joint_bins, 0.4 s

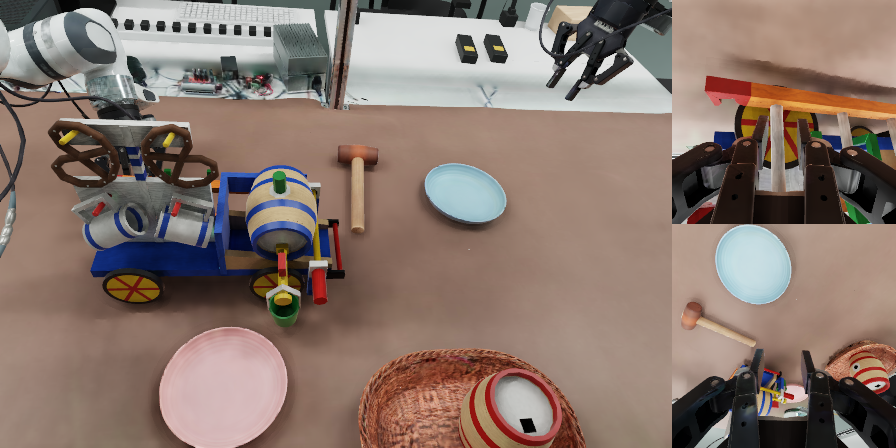R joints 17 8 -6 -98 19 101 68, 557 -327 352, -16 30 -94, -87 -49 -1, 36. L joints 16 62 -30 -62 5 78 -26, 557 443 78, -69 -26 -67, 31 -95 4, 23. Camera -107 182 745, 65 -14 -75, -9 -99 10

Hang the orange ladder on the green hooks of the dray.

128 128 128 128 128 128 128 107 135 103 125 110 128 147 134 69
